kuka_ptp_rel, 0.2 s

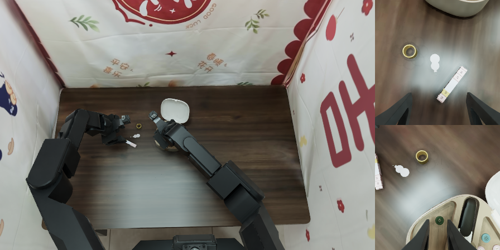R joints -44 -4 48 -62 -30 2 62, 547 110 64, 39 39 -83, 71 -70 0, 19. L joints 69 -34 -84 40 37 -67 -11, 546 260 58, 9 -50 -86, -98 -18 0, 59. Camera 56 24 1254, 40 -2 -91, -2 -100 1

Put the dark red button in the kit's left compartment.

R: PTP_REL {A1 2.76, A2 2.62, A3 -0.09, A4 -8.17, A5 0.96, A6 -4.19, A7 3.85}
R: GRIP(20.3)
L: GRIP(59.7)
